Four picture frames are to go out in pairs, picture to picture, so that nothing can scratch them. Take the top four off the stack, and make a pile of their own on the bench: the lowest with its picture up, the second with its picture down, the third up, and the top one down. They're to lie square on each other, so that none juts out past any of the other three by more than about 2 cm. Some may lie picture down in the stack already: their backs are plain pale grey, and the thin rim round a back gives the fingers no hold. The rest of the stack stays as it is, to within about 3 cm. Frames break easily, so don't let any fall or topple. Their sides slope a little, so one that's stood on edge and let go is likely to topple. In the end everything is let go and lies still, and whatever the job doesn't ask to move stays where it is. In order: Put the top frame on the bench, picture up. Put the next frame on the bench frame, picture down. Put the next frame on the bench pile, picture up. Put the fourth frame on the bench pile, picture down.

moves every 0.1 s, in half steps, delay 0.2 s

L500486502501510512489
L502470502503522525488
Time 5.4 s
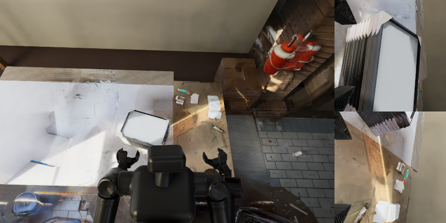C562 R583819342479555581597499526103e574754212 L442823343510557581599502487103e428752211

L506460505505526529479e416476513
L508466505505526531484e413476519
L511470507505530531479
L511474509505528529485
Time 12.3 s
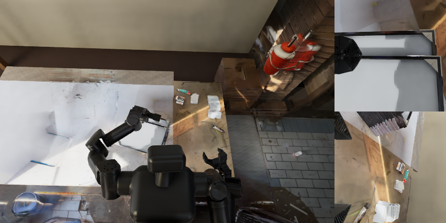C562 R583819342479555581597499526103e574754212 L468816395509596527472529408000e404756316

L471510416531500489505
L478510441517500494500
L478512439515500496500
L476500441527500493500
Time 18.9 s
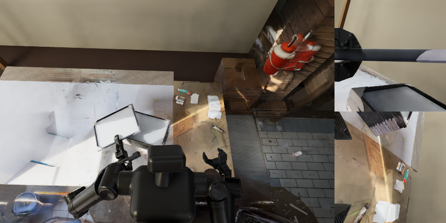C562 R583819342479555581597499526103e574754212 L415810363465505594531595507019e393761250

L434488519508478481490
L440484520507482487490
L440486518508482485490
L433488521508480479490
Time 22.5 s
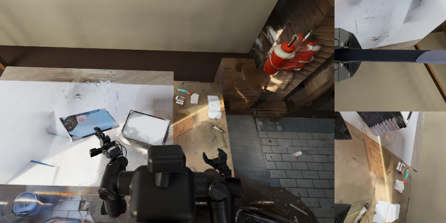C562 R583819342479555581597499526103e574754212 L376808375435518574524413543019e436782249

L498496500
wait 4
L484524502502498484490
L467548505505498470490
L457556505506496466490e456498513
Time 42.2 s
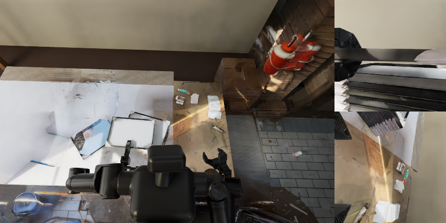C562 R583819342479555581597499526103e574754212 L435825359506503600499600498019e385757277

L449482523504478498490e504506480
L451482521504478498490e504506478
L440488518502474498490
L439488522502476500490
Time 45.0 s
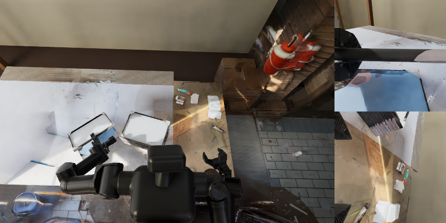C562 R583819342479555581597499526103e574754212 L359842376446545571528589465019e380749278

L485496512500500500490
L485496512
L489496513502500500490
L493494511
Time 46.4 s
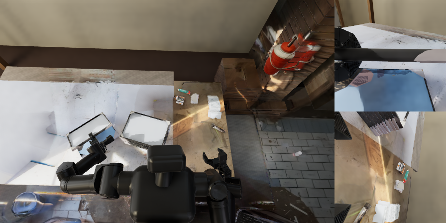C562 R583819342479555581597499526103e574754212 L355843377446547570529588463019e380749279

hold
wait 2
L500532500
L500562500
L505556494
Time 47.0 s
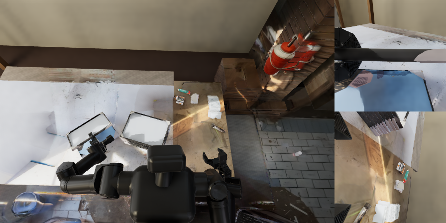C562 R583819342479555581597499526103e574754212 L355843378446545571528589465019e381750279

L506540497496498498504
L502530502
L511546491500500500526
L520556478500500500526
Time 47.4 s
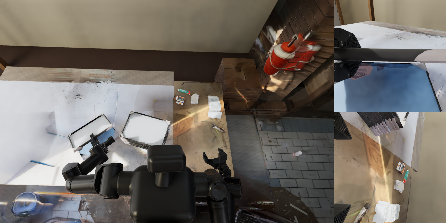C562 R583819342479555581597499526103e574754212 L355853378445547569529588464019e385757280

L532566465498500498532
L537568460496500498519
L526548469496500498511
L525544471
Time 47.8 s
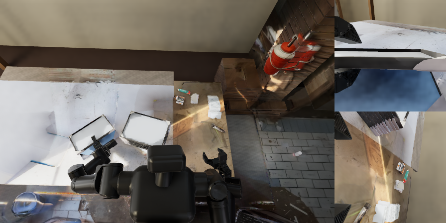C562 R583819342479555581597499526103e574754212 L358862373445546570529589465052e390762280

L526546469
L542544450
L546528443
L546488443
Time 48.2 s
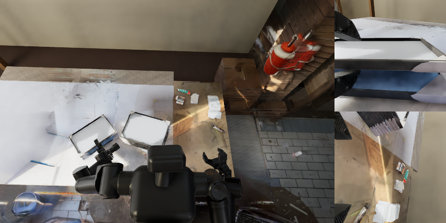C562 R583819342479555581597499526103e574754212 L362868369445545570529589465055e393765279

L542456446
L528420463e449448452
L517404472e446436460
L510394481498502498485
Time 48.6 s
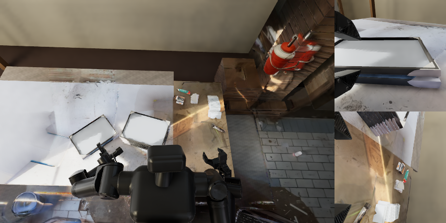C562 R583819342479555581597499526103e574754212 L370860360445546570529589464055e388760272

L508394483498502500485
L505438489498502500488
L505484492
L501510488
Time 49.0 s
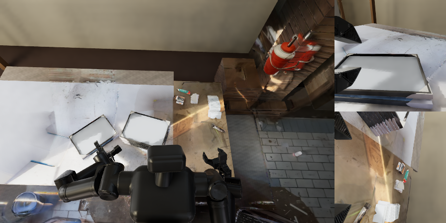C562 R583819342479555581597499526103e574754212 L371841358445545570529589465043e380749268

L503510492
L505510492
L503508494
L503506494
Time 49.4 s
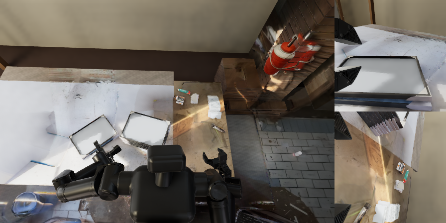C562 R583819342479555581597499526103e574754212 L371840358446546570529589464041e378747268

L502504496
hold
hold
hold
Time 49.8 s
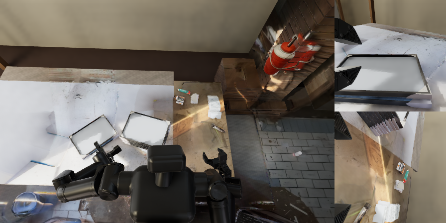C562 R583819342479555581597499526103e574754212 L372840357446546570529589464041e378747268

hold
L518490522498508500500
L537482544498516500500
L545470563502520500500
L529478543502512500500
L532478542502512500491
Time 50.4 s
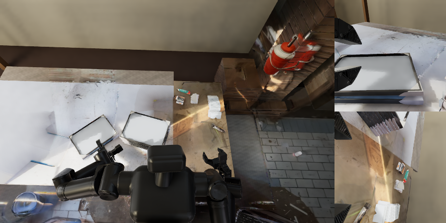C562 R583819342479555581597499526103e574754212 L377839362451548573527588460041e378747270

L541478549500518500491
L548474560502520500493
L530478541502512500500
L534482540500512498494
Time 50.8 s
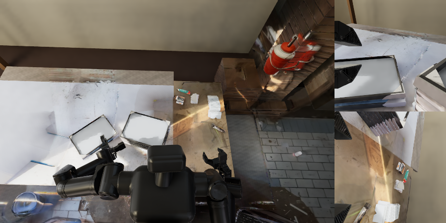C562 R583819342479555581597499526103e574754212 L384836370459548578523588457033e378746274

L545480547498516500495
L552474558500520500500
L536480542502512498500
L536482538502512498495
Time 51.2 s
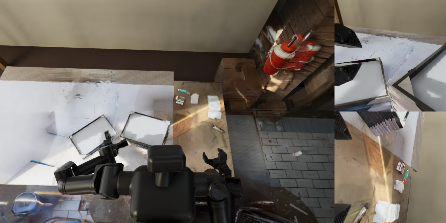C562 R583819342479555581597499526103e574754212 L394832380469550581517587454028e378746278

L548484543498516500495
L557482552498520500500
L540482541502512498500
L538486536500512498494
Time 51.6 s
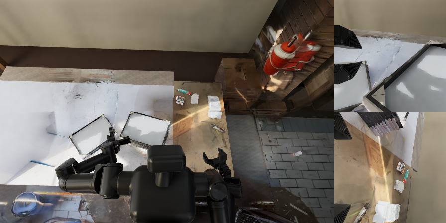C562 R583819342479555581597499526103e574754212 L401830386477551583514586451024e378747281

L552490540496516500494
L559486549496518500500
L540486537498512500500
L540486537494512499494
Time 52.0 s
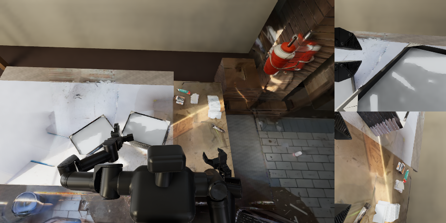C562 R583819342479555581597499526103e574754212 L412829395488554584508584447018e380747286

L552490540488516499494e511508525
L563484551488518499495e514510534
L536486536492510499500
L541486535490510499500
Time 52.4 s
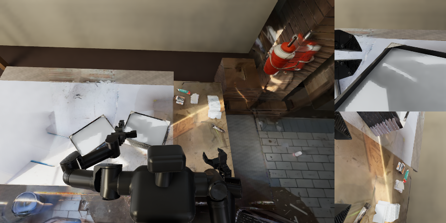C562 R583819342479555581597499526103e574754212 L421828400495559580504580441013e381748290

L552490538482514500500
L558484544484516500500
L557480548484514500495
L562486543478514502495
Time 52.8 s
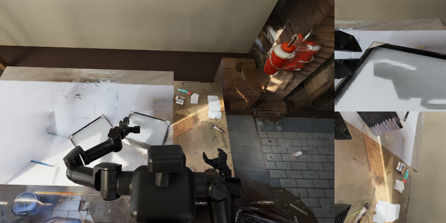C562 R583819342479555581597499526103e574754212 L430828406502569573498573431012e384749297

L556482540484512500500
L556480540484512502494
L561490535475514505500
L556484536482512502500
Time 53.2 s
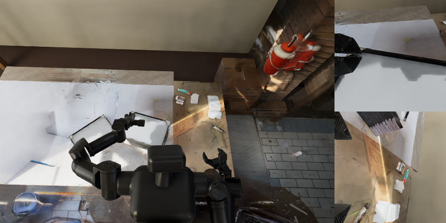C562 R583819342479555581597499526103e574754212 L442827412508581558490559420001e391749309

L558484537484510502500
L563494527477510506500
L568492525479510504500
L567492527481508504500e572498556
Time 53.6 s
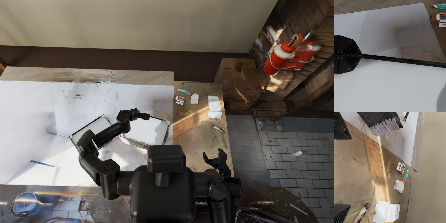C562 R583819342479555581597499526103e574754212 L454827416509590543481544412000e401748320

L562502521479508506500e581496553
L562502519479508506500
L536498516490504503500
L531498513492502503500
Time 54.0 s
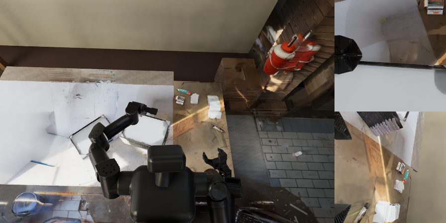C562 R583819342479555581597499526103e574754212 L465828419508596527475528408000e414747330

L525506507490502503500
L531502507490504503500
L523502507492502503500
L519502506494502503500
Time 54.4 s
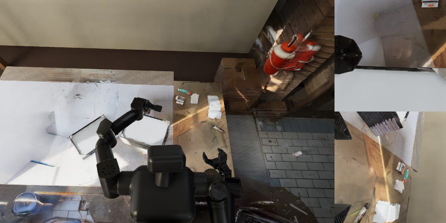C562 R583819342479555581597499526103e574754212 L471829421506598521473522406000e423745336

L518502504494502501500
L516500504494502501500
L513500505494500501500
L515502506496500502500
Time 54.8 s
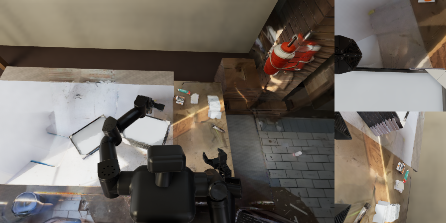C562 R583819342479555581597499526103e574754212 L474829421505599516471517406000e430744338

L510500503
L506500501
hold
hold
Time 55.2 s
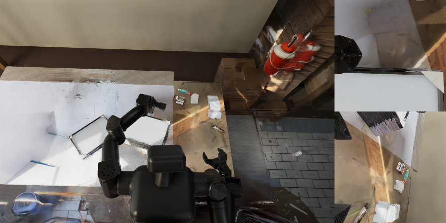C562 R583819342479555581597499526103e574754212 L476830422504599514471514405000e435744339

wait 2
L498524500
L496548500
L492548483494500501500
L491530469490500503500
L490516463485500504500
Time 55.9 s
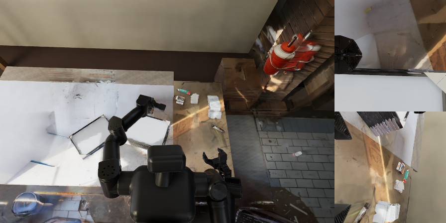C562 R583819342479555581597499526103e574754212 L475835422504599514471514405000e437744339

L488512460483500506500
L485508456481500506500
L484508448479500506500
L482504448487498505500
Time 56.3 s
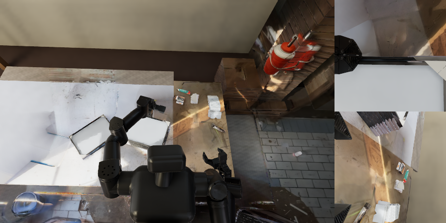C562 R583819342479555581597499526103e574754212 L473838414501600502470502405000e436745338

L482502448494498503500
L480502445500502500500
L478502445504502498500
L480480458515500496500
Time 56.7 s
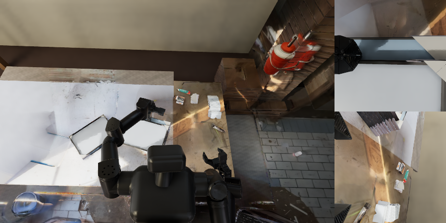C562 R583819342479555581597499526103e574754212 L471837405499600497471497404000e428747336

L487458472523500492500
L490454477531500489500
L487462472536500488500
L483482454536500488500
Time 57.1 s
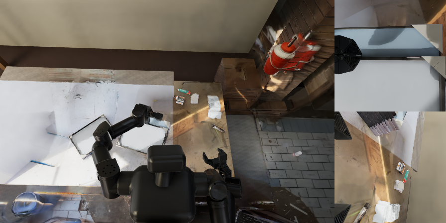C562 R583819342479555581597499526103e574754212 L469830399504599514471514405000e412749328

L478496443536500488500
L476506427533500490514
L473508419531500489505
L482510440517500494500
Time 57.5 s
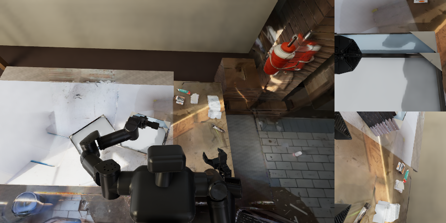C562 R583819342479555581597499526103e574754212 L467826393511592538473539412001e398751316

L478510439517500496500
L478498439527500491500
L478512429517500494505
L476514429517498496506
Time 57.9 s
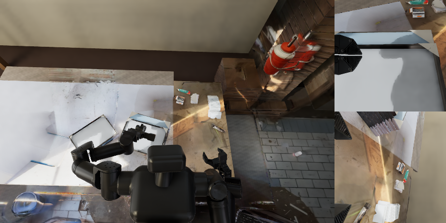C562 R583819342479555581597499526103e574754212 L463825381518580557476560424001e388751300

L478504429525500493506
L478512425519500494505
L474514423519500494506
L478508423525500493505
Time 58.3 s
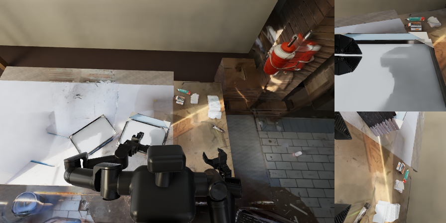C562 R583819342479555581597499526103e574754212 L459826369521569569480572434003e381749287

L478514425517500494500
L478514425519500494500
L478506427527500493500
L481516436517500496500
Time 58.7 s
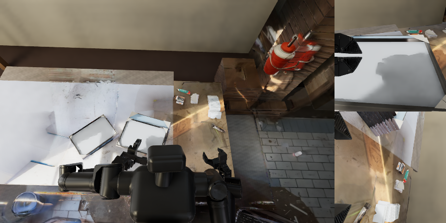C562 R583819342479555581597499526103e574754212 L456825359524555580484584447006e378746279

L481522436517500494515e501504458
L479514435529500491515e507512452
L480524442517500496512
L486538446519500494528
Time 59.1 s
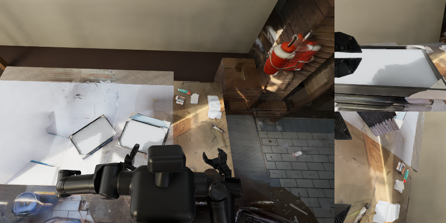C562 R583819342479555581597499526103e574754212 L453824348527536589490593465013e378746272

L485536452533500490525
L488562462533498492533
L497566490533498492521
L509542529523498492513
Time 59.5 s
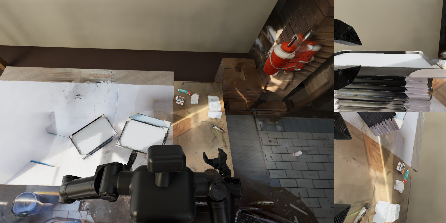C562 R583819342479555581597499526103e574754212 L450832337529513595496599487045e384755265

L513520552512500497505
L514500556510500499500
L509500545
L510498535
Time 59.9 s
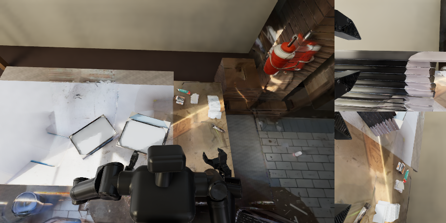C562 R583819342479555581597499526103e574754212 L452838344529501596499600499058e392764265

L507496529
L505496525
L506498521
L506498519
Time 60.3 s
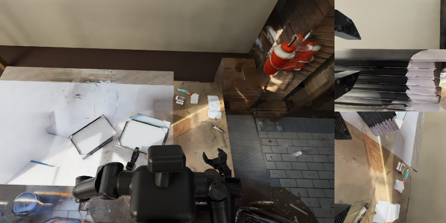C562 R583819342479555581597499526103e574754212 L453838349529501596500600499058e394766268

L504498519
L504498519
L502496516
L501496510
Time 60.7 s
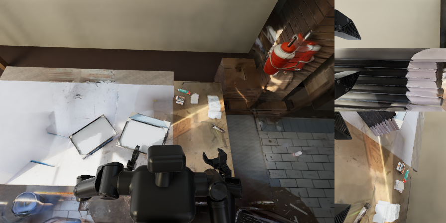C562 R583819342479555581597499526103e574754212 L454838352529501596499600499058e394767269

L500498504
L500498502
hold
L500498502500500498460
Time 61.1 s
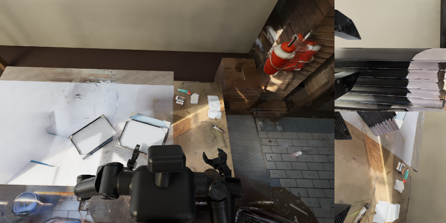C562 R583819342479555581597499526103e574754212 L454838353529500596499600500058e394767269

L500500502500500498460
L500500500500500500460
L500500500500500500469
L502500500500500500480
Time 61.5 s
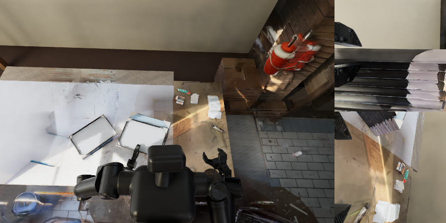C562 R583819342479555581597499526103e574754212 L454838353529500596500600500020e394767269

L500502500500500500483
L500500500500500500483
L500500500500500500483
L492474501
L483450504
L457432511500488496490
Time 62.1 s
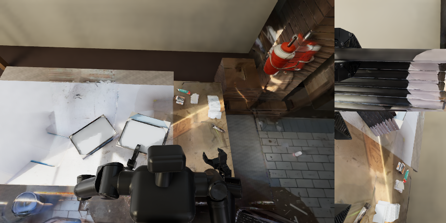C562 R583819342479555581597499526103e574754212 L454837353529501596500600499019e393765269

L435430521501476492490
L433444521501468488490
L438458519502466486490
L442468518502464484490
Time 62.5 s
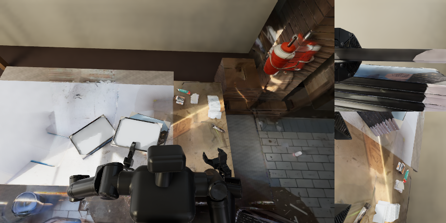C562 R583819342479555581597499526103e574754212 L443826357515501599505600498019e388760267

L442468518502464484490
L442470520504464484490
L440470520504464482490
L435472521506466483490
